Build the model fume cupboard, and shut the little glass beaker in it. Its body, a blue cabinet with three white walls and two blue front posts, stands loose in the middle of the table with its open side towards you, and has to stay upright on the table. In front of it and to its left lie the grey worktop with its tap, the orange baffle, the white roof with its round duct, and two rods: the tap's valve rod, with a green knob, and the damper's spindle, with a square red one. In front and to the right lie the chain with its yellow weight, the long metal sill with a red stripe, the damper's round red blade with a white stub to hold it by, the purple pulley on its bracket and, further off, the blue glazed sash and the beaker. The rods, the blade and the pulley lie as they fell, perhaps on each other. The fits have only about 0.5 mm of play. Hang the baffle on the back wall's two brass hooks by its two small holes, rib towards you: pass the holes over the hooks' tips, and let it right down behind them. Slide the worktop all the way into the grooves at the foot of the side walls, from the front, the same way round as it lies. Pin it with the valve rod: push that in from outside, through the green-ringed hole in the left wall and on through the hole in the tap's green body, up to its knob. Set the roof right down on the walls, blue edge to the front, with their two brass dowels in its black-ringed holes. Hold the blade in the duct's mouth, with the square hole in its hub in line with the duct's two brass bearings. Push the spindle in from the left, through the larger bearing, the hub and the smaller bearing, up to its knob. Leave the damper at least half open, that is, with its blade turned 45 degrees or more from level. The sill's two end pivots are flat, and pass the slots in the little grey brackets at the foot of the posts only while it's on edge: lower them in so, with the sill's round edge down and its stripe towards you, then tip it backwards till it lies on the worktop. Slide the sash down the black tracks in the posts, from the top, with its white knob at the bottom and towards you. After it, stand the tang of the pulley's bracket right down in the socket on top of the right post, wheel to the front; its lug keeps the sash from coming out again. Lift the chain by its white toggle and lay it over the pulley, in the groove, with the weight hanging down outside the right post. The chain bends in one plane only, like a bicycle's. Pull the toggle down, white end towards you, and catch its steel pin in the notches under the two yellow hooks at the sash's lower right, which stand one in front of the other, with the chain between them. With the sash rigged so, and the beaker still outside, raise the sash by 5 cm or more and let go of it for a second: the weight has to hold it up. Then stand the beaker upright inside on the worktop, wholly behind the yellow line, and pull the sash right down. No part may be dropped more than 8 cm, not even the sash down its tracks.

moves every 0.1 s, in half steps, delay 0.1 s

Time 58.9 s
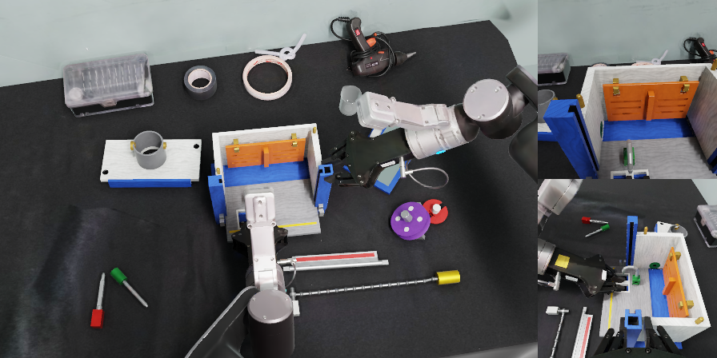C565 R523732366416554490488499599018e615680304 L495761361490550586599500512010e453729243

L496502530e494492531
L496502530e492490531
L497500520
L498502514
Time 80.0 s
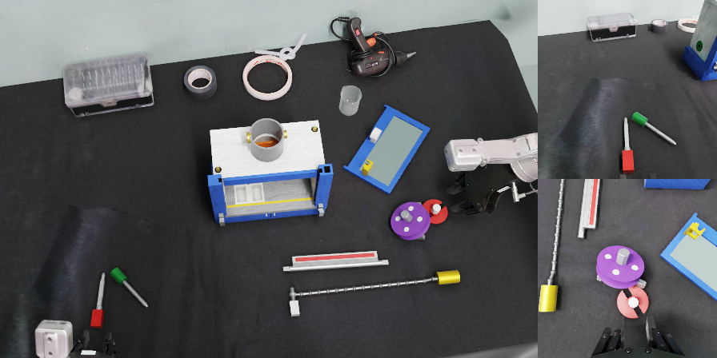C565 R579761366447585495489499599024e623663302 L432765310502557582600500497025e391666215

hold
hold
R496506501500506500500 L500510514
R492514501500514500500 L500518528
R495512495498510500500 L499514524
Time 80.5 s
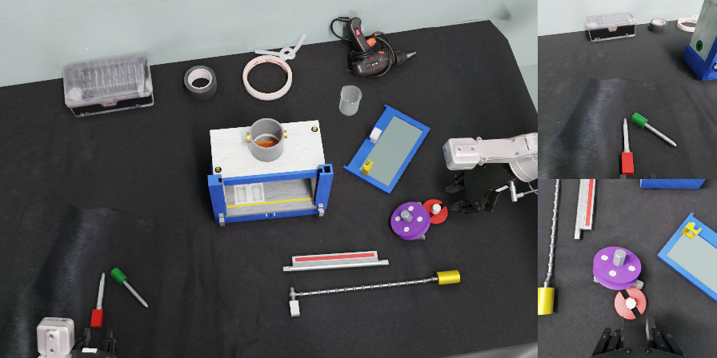C565 R578761367447585497493499600024e623663302 L432767312503558582600500497025e392668214

R493516493498516500500 L497510522
R490520497500524500500 L499514522
R493516491498516502500 L498510518
R493514491498510502500 L498508514
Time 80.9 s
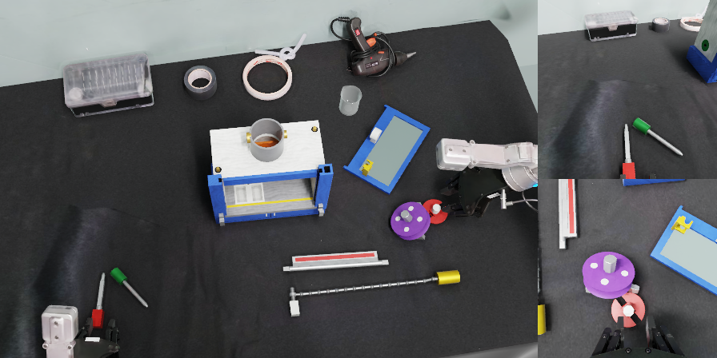C565 R576764367447585504505499600024e626663300 L432769316502557582600500497025e394676211

R493516495500510500500 L500510512
R493514495500508500500 L500512512
R493514495 L501508506
R494514497 L500504500
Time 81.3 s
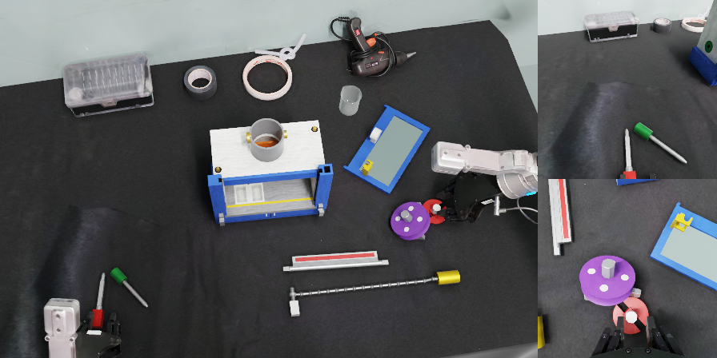C565 R575767367447585507511499599024e627664299 L432770319502557582600500498025e395680211

R492514499 L500504498
R494510501 L500504498
R496506499500500500476 L501504496498500500475
R498502498500500500477 L501502496498500500475
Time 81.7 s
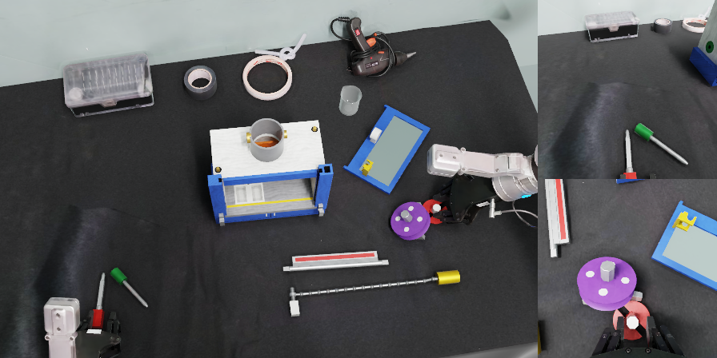C565 R574769367447585507511499599019e626665300 L432771319502557582600500498020e395680211

R498502498500500500488 L500502498500500500485
R498502498498500500489 L500502498500500500485
R500500498498500500489 L500502498500498500485
R500500500500500500489
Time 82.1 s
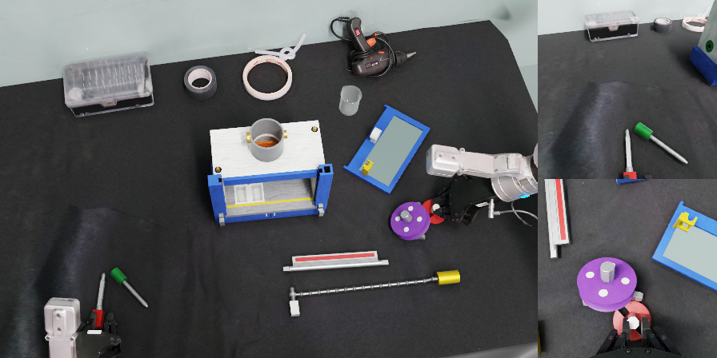C565 R574769367447585507511499599012e626665300 L432771319502557582600500498016e395680211

hold
hold
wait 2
R506488497 L502478502500502500490
R513474496 L505456507500504500490
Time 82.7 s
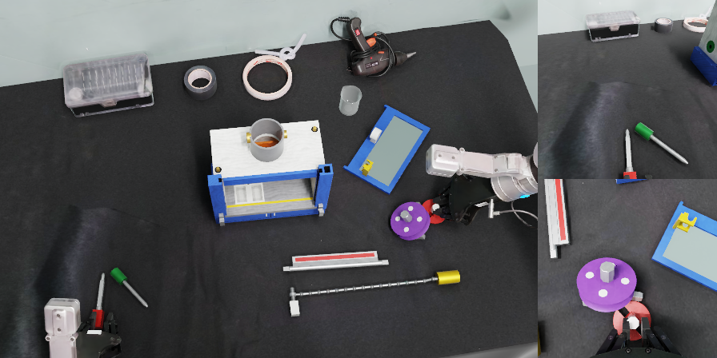C565 R574769367447585507511499599012e626665300 L432771319501557582600500498016e396681211

R506446501502506502490 L515430540504518501490
R496426503503512504490 L528424564506530499490
R466412510507518507490 L533416587510534499490
R445406517509524509490 L534418595512536502490
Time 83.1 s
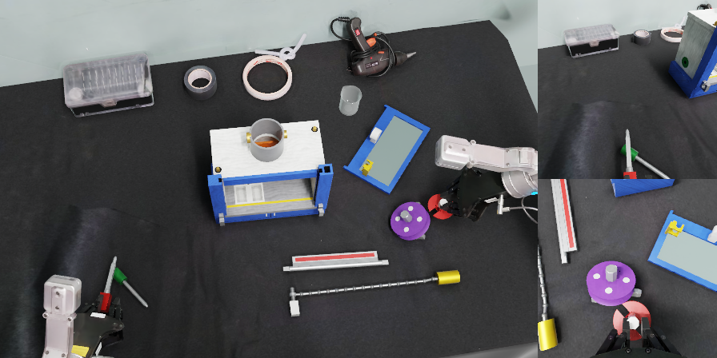C565 R574759366447584511517499598012e631660295 L438760325515557581599498483016e393674215

R423408516509522509490 L535420600514536504490
R419416517509520507490 L533420599516536504490
R421432514507516505490 L531430587514530504490
R432444511505512505490e498502502 L524442574512524504490
